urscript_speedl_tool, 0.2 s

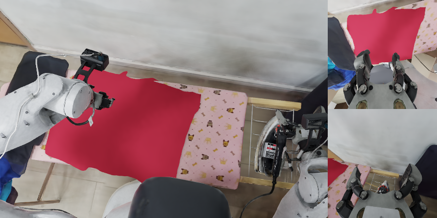R 407 956 215, -9 24 97, 100 3 9, 120. L -184 902 229, 15 96 22, 94 -7 -33, 57. Camera 1139, 0 98 21, 100 0 0

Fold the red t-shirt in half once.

speedl(in_tool([0.000, 0.000, 0.000, 0.00, 0.00, 0.00]), a=5) # right
rq_move(0) # right
speedl(in_tool([-0.017, 0.236, 0.142, 0.04, -0.50, -0.10]), a=5) # left
rq_move(156) # left
